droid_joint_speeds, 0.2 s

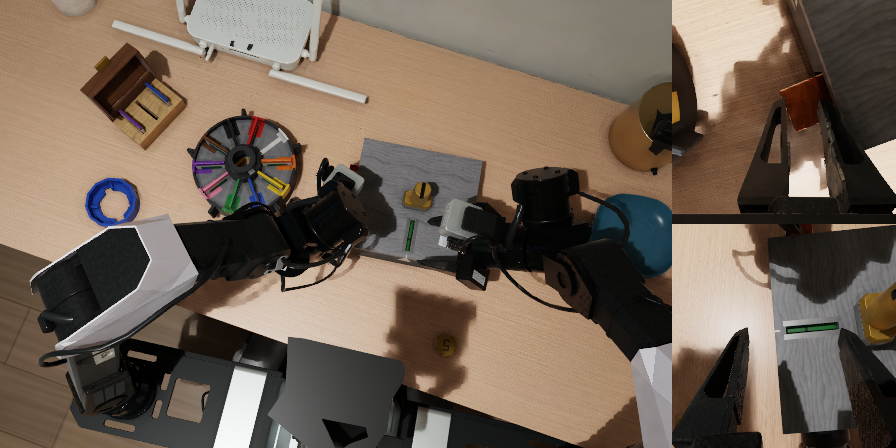R joints 27 100 -66 22 40 -49, 280 -74 126, 2 77 -64, 100 -7 -6, 53. L joints -48 106 -63 13 20 -21, 295 69 60, 46 -18 -87, -37 -93 -1, 20. Camera 99 21 929, 22 5 -98, 21 -98 0

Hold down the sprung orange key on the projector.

[0.02, 0.23, -0.35, 0.29, -0.14, -0.35, 0.43, 0.00, 0.00, 0.00, -0.01, 0.00, 0.00, 0.79]
